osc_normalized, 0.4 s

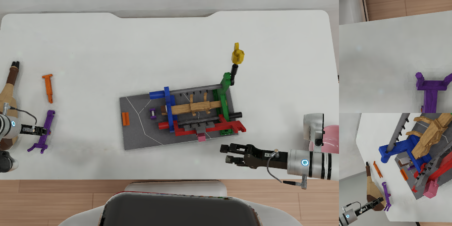R 183 -137 189, 15 89 -43, -37 -36 -86, 58. L 273 423 66, 9 -1 -100, 14 99 0, 28. Camera 145 3 861, 22 1 -98, -2 -100 -2

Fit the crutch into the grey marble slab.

[0.000, 0.000, 0.000, 0.000, 0.000, 0.000, -1.00, -0.016, 0.000, -0.128, 0.001, -0.002, 0.000, 0.09]
